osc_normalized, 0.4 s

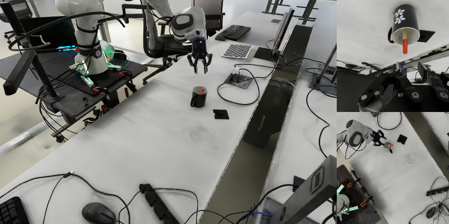R 598 201 200, 43 -57 -70, 79 61 -1, 44. Camera 910 -634 686, -39 64 -66, 85 52 0

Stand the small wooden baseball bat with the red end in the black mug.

[-0.001, 0.001, 0.003, 0.000, 0.000, 0.000, 0.00]
